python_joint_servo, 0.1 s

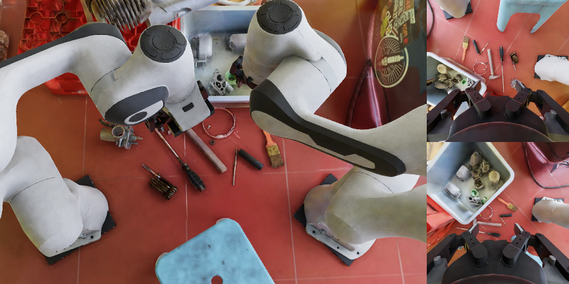R joints 1 -41 0 -153 -1 112 44, 227 -113 306, 1 -2 -100, -67 -74 1, 85. L joints 1 -40 0 -153 -1 113 45, 176 65 305, 0 -1 -100, -54 84 -1, 85. Camera -138 11 1185, 28 -3 -96, -1 -100 2
right.servo_j([0.014, -0.716, 0.000, -2.678, -0.016, 1.954, 0.776])
right.gripper.move(0.085)
left.servo_j([0.016, -0.702, 0.004, -2.674, -0.011, 1.978, 0.778])
left.gripper.move(0.085)

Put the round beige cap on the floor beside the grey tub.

right.servo_j([0.003, -0.700, -0.014, -2.685, -0.021, 1.972, 0.771])
